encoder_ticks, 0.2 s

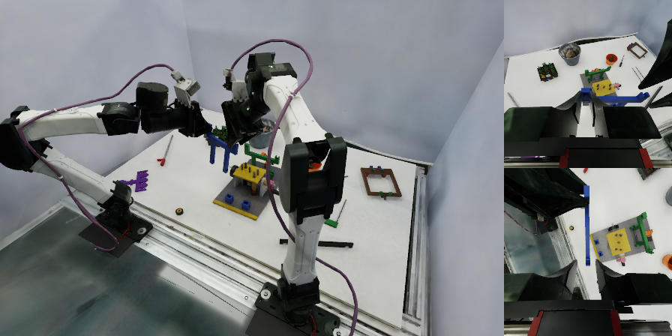R joints 41 96 109 -68 -29 -16, 235 -3 285, 5 70 -72, 92 -31 -24, 40. L joints -49 53 51 -14 -30 -10, 269 121 283, 93 -29 -24, -29 -96 3, 18. Camera -290 -340 692, 68 37 -63, 47 -88 -1
2511,3140,3284,1274,1714,1867,40,1486,2655,2631,1891,1701,1936,18

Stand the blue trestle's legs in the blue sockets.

2519,3142,3256,1328,1714,1878,40,1488,2651,2633,1892,1708,1936,0
